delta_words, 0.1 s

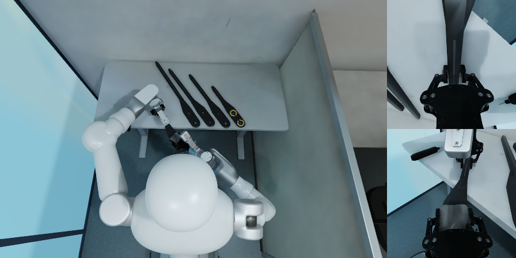R -77 1179 421, -68 40 62, 67 -1 74, 57. L -187 1185 589, 4 99 13, -84 11 -54, 24. Camera 1202, 2 93 38, 100 -2 0

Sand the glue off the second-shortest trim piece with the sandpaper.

R left 26 down 1 near 9 tipnear 1 ccw 1 close 17 L tipaway 0 close 14
